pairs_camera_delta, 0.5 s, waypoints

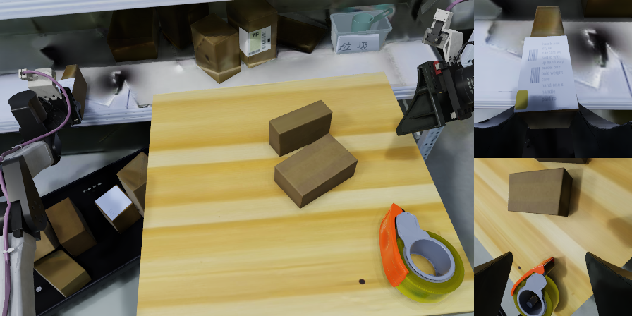R 309 -61 681, -66 20 73, 71 -18 69, 87. L -452 -143 1044, -4 -66 75, 100 -9 -2, 44. Camera 794, -6 -59 -81

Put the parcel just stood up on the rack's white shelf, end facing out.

R: position x=+0 y=+0 z=+1 rotation rx=+0.3 ry=-0.1 rz=-0.4 grip=+1 | L: position x=+3 y=-4 z=+15 rotation rx=-0.1 ry=-0.1 rz=-0.4 grip=-44
